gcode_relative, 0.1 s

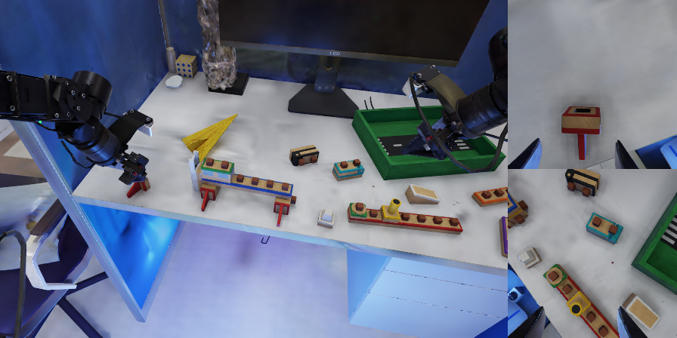R 361 -284 187, 38 36 -85, 66 -75 -2, 53. L 408 250 58, 32 -20 -93, -56 -83 -2, 53. Camera -57 8 536, 71 -2 -71, 0 -100 3

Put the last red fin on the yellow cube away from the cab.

T1 G91 G1 X0.0 Y0.0 Z0.0 A0.0 B0.0 C0.0 S53.7
T2 G91 G1 X0.0 Y-0.5 Z-2.4 A0.0 B0.0 C0.0 S53.4
